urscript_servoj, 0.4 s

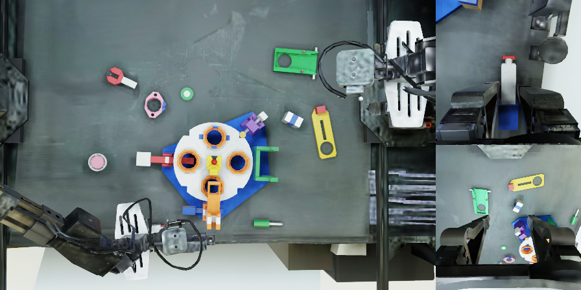R joints 1 -38 32 0 90 2, -6 -292 242, 0 10 -100, -100 1 0, 57. L joints -42 26 8 10 49 -56, -287 116 19, 3 -18 -98, -99 -13 0, 18. Camera -122 0 852, 3 -6 -100, 0 -100 6
servoj([0.0107, -0.6699, 0.5515, 0.0071, 1.5723, 0.0352]) # right
rq_move(24) # right
servoj([-0.7301, 0.4614, 0.1419, 0.1735, 0.8503, -0.9775]) # left
rq_move(183) # left

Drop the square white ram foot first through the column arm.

rq_move(22) # right
servoj([-0.7292, 0.3939, 0.1277, 0.2003, 0.9246, -0.9224]) # left
rq_move(255) # left
